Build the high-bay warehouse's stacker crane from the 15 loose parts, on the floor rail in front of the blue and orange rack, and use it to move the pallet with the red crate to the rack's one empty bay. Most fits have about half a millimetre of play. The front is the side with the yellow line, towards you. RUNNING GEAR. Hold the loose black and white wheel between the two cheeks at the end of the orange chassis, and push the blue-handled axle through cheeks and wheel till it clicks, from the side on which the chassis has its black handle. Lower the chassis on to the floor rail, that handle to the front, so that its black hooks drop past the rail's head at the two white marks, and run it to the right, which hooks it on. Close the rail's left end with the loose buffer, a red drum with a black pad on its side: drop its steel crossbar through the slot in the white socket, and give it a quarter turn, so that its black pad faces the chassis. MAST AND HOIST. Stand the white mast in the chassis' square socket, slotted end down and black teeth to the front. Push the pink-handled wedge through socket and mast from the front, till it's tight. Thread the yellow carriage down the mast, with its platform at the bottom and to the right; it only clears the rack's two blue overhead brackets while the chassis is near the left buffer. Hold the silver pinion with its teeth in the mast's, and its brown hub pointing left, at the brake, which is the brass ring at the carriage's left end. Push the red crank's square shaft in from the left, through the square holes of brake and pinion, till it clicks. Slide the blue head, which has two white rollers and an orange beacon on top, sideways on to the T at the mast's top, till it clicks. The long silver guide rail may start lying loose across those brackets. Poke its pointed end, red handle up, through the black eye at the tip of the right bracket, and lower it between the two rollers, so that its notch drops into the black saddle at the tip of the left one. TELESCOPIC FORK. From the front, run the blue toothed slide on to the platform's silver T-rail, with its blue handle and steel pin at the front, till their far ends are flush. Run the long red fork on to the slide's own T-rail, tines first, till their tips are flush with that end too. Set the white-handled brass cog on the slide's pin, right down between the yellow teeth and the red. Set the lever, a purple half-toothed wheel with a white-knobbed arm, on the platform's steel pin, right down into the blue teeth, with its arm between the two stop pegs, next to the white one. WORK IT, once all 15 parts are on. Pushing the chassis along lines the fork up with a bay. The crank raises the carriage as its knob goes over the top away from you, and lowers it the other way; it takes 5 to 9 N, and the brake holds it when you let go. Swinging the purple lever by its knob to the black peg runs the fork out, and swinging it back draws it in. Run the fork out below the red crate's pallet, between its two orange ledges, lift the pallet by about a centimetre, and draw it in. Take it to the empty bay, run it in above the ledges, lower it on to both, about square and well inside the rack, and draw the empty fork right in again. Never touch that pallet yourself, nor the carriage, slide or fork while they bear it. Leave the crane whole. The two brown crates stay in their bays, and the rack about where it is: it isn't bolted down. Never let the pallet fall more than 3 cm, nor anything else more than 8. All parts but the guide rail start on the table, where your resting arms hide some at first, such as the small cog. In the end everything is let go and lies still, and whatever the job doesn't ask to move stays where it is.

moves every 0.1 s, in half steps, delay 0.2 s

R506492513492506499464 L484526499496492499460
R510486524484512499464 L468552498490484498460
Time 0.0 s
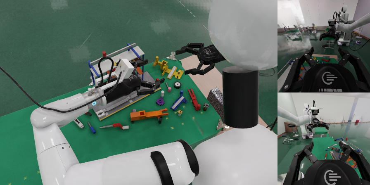C555 R535679409404509475475497597100e657679389 L518675399582512556556505417099e449674295

R514482533482516499473 L458566496486482497460
R510490522488512498492 L470540496492488499466
R510490522488512498500 L470542498492486499478
R513490527482514499500 L464550499490482498489
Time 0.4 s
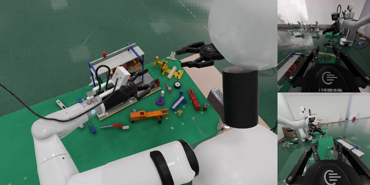C555 R536676413402508482482507598064e661678387 L512685398577515562563499422053e450675287

R516488534482516499500 L460566497488482498500
R512492525488510500500 L472542497492488499500
R512496525486510499500 L470542498492486499500e506494469
R514500533482512499500e518482491 L464550499492482499500
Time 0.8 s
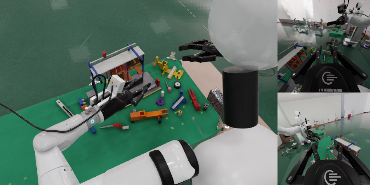C555 R539674419401507490491518598064e665676383 L506695398570518569571493430037e452676279

R517502538480514498500 L458566496490480498500
R511502527486510499500 L472542497493488497500
R511504527486510499500 L472540497494488497500
R514502531482510501500 L466550498494482497500
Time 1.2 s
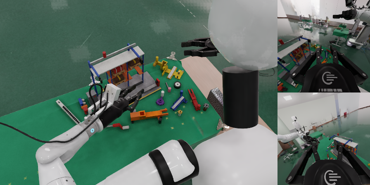C555 R541674425400507497499529596064e668673382 L499705397562522575578489439037e455676272

R519502540480514500500 L460566497492480499500
R513502527486510501500 L474542499494486499500
R512502525486508501500 L472542499494486499500
R514500533481512503500 L466554498494482499500
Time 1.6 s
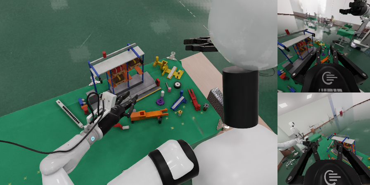C555 R544675431400507503506541591064e670671380 L492715397554524581584486448037e458678268

R517502542480514500500 L460566497494478499500
R512502525488508500500 L472546497496484499500
R511502527487510502500 L474544497496486499500
R516502534481512503500 L465552500496482499500
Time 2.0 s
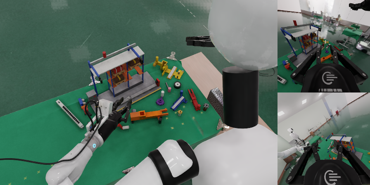C555 R546675437401507510512552585064e672670379 L486725396544527586590483459037e462680263

R519502538479514502500 L458566496494478499500
R513502527487510502500 L472546497496484501500
R511502527486508501500 L472546497496484501500
R514502531481510503500 L466552498498480502500
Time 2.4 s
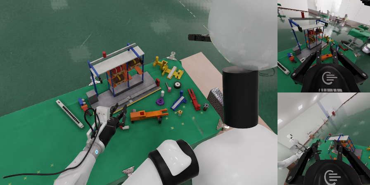C555 R549675444402507517517561577064e674668377 L479735396533530589594482471037e468684260

R519500542481514505500 L458566494496476501500
R513502529487510504500 L472546497496484501500
R511502527487510504500 L472546497495484503500
R514502533481512505500 L464554497495478503500
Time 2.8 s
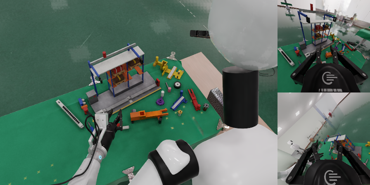C555 R552676450403507523521570568064e675667377 L473745395521532592597483484037e474689258

R517502538479514504500 L463568493493474503500
R512502525487508502500 L474544497498484502500
R507512516486506501500 L474542497495484503500
R507520516479506504500 L462552497493478505500
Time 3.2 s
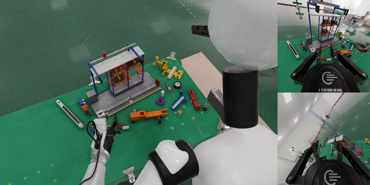C555 R555676456405507530524579557064e675666376 L466756394507536593599485498037e482693256

R509524518477508504500 L462564495493474505500
R506516513485506503500 L478544496496484501500
R503520507486504501500 L478542496494484501500
R500534502477504504500 L464552497491480504500
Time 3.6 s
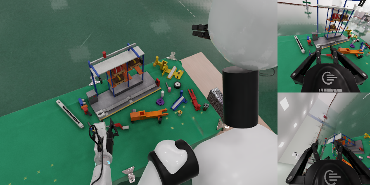C555 R556680459406510533524586545064e676665376 L460766394493539592598488512037e489698257

R502540502475506503500 L464564497489476504500
R501540504475506503500 L462562497489476504500
R500540502475506503500 L462562497489476504500
R501540504475506503500 L460564495489476504500
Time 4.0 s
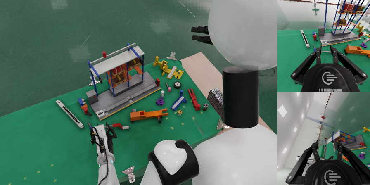C555 R557687460407513534524592530064e676665376 L452776393479545587596492527037e496702260

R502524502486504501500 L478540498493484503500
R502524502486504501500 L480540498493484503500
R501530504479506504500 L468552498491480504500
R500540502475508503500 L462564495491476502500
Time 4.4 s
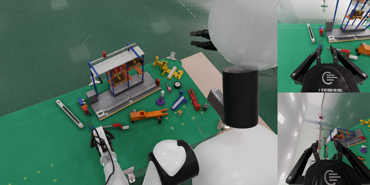C555 R557693460408516536523596515064e676665376 L446786392466549580591496541037e503707267

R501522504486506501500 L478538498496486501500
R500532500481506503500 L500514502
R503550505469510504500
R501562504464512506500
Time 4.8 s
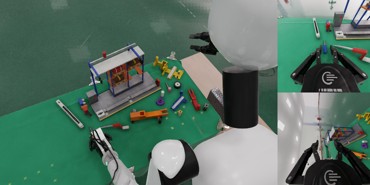C555 R557700461409519537521598501064e676666376 L440795391456552573586500551037e511712276

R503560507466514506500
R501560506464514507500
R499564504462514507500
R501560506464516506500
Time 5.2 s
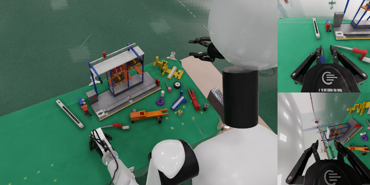C555 R558711462412525540516595475064e675667376 L440795391456552573586500551037e511712276

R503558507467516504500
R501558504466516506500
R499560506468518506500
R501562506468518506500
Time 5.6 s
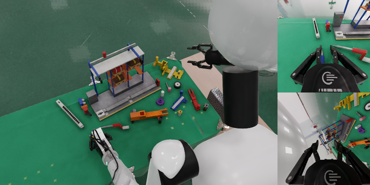C555 R559724462415532542508586449064e674668377 L440795392456552573586500551037e511712276

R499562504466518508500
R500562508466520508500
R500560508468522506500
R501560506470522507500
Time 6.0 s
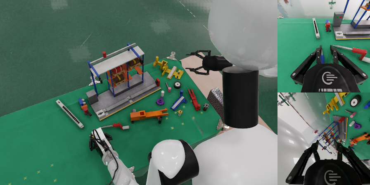C555 R559737463419539544496571429064e672671379 L440795392456552573586500551037e511712276

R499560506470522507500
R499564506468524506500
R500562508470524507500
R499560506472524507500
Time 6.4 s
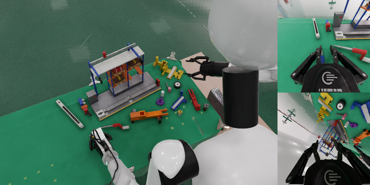C555 R560751464425546547480552417064e669674380 L440795392456552573586500551037e511712276

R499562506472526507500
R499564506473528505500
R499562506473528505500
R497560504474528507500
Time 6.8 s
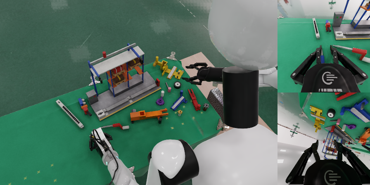C555 R561764465432553550462533414064e665677383 L440795392456552573586500551037e511712276

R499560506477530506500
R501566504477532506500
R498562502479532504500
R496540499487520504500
